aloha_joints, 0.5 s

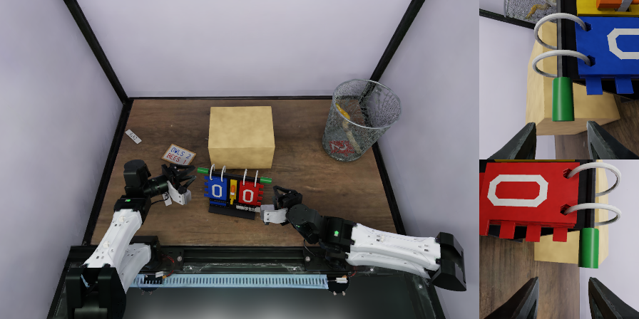R joints 71 37 18 -8 37 -60, 177 -107 165, 80 46 -38, 43 -1 90, 37. L joints -1 50 21 0 54 97, 246 172 181, 52 -81 -28, -39 7 -92, 36. Camera -172 3 959, 52 1 -86, 0 -100 -1
[-0.020, 0.876, 0.368, 0.007, 0.938, 1.691, 0.39, 1.234, 0.653, 0.317, -0.145, 0.646, -1.040, 0.40]

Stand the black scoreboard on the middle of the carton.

[-0.019, 0.873, 0.368, 0.009, 0.939, 1.691, 0.40, 1.215, 0.709, 0.339, -0.047, 0.674, -1.072, 0.39]
